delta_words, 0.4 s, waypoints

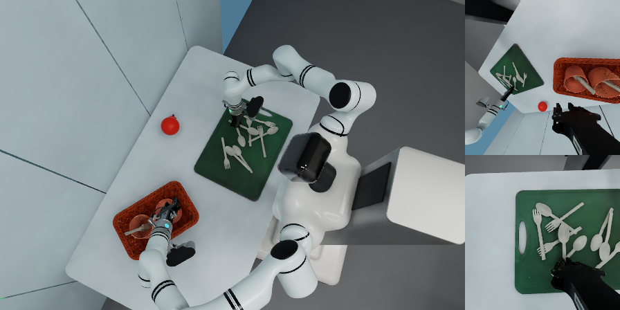R 26 1279 528, 10 99 -6, -47 0 -88, 9. L -218 1071 142, -4 78 62, -82 33 -47, 28. Camera 1312, 0 96 29, 100 0 0

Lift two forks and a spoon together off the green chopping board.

R right 36 up 15 away 4 tipaway 1 ccw 3 tipleft 2 close 9 L right 35 up 4 away 14 tipaway 10 ccw 7 tipright 13 open 1
